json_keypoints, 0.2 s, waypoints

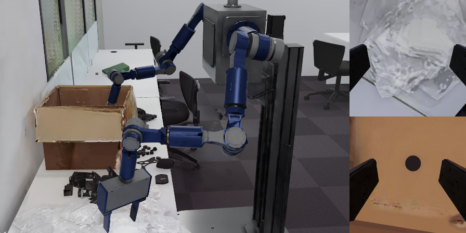R 608 -239 88, 31 8 -95, -2 -100 -9, 65. L 508 509 127, 15 -22 -96, -85 -53 -1, 86. Base. Camera 460 1603 867, -10 -93 -34, -99 11 0
{"right": {"points": [570.9, -249.0, 201.7, 608.9, -196.5, 92.1, 607.2, -281.5, 84.0]}, "left": {"points": [490.6, 535.5, 243.0, 463.4, 480.7, 127.0, 553.3, 536.8, 127.8]}, "base": [0.0, 0.0, 0.000]}

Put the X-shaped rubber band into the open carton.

{"right": {"points": [570.8, -248.9, 201.7, 608.7, -195.9, 92.1, 607.0, -281.5, 83.9]}, "left": {"points": [490.6, 535.4, 243.1, 463.4, 480.5, 127.1, 553.3, 536.7, 127.9]}}
